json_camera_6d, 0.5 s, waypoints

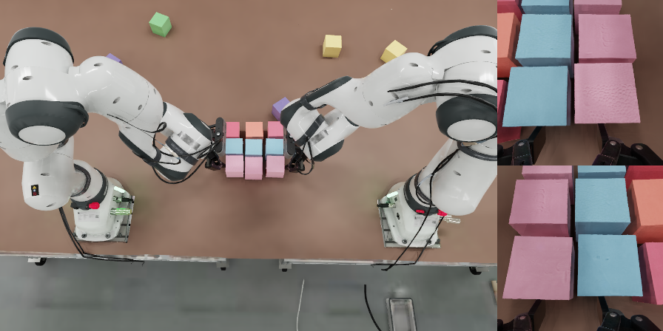R 135 -22 1213, -41 33 85, 0 -93 36, 58. L -91 -28 1213, 44 33 84, -1 93 -36, 59. Camera 1156, -1 -35 -94
{"right": {"position": [0.135, -0.022, 1.213], "rotation": [-0.911, -0.148, -0.385, -0.001, -0.932, 0.361], "gripper": 0.058}, "left": {"position": [-0.091, -0.028, 1.213], "rotation": [0.898, -0.148, -0.414, -0.011, 0.934, -0.358], "gripper": 0.059}}

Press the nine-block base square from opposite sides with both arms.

{"right": {"position": [0.118, -0.023, 1.218], "rotation": [-0.918, -0.145, -0.370, 0.006, -0.936, 0.353], "gripper": 0.059}, "left": {"position": [-0.079, -0.026, 1.219], "rotation": [0.911, -0.137, -0.389, -0.011, 0.935, -0.354], "gripper": 0.059}}
